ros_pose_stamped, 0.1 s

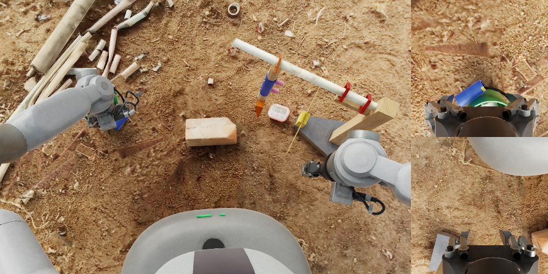R 290 -275 304, 7 -1 -100, 21 98 0, 54. L 507 327 134, 7 9 -99, -36 93 6, 95. Camera 148 25 1255, 26 0 -97, -2 -100 0
right_pose: {position: {x: 0.2898, y: -0.2747, z: 0.3036}, orientation: {x: 0.103, y: 0.994, z: -0.003, w: 0.034}}
right_gripper: {position: 0.0539}
left_pose: {position: {x: 0.5071, y: 0.3268, z: 0.1335}, orientation: {x: -0.180, y: 0.982, z: 0.038, w: 0.044}}
left_gripper: {position: 0.0954}

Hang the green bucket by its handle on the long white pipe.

right_pose: {position: {x: 0.2896, y: -0.2746, z: 0.3037}, orientation: {x: 0.104, y: 0.994, z: -0.003, w: 0.034}}
right_gripper: {position: 0.0552}
left_pose: {position: {x: 0.5147, y: 0.3246, z: 0.1287}, orientation: {x: -0.261, y: 0.964, z: 0.025, w: 0.034}}
left_gripper: {position: 0.0961}
